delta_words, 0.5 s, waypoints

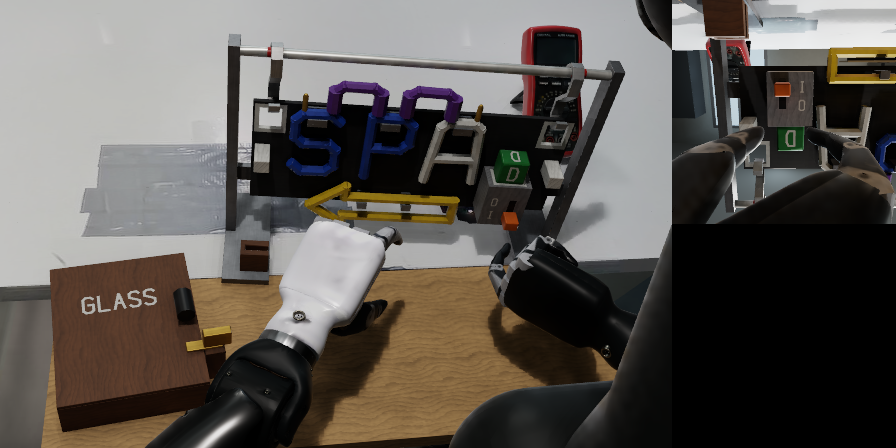R 267 611 608, -3 18 98, -100 0 -3, 31, tips -6 86 169, -6 140 177, -16 96 119, -34 97 119, -51 98 109. L 118 622 571, 49 62 61, 17 -76 63, 59, tips -15 82 171, -16 159 177, 1 103 122, 22 107 121, 38 110 118. Camera 719, 7 70 71, 99 -10 0

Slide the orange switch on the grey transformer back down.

R right 5 up 28 near 19 tipaway 0 open 5t500501500 L right 0 tipaway 0 open 6t500501500i500499500
